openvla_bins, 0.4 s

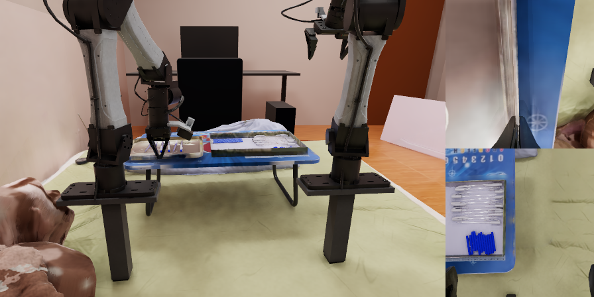R 315 -286 880, -3 72 70, 100 -3 8, 98. L -188 17 865, -2 96 28, 9 28 -96, 2. Camera 295, 0 -95 -30

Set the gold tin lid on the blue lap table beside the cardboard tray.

128 128 128 128 128 128 255 128 128 128 129 128 128 0
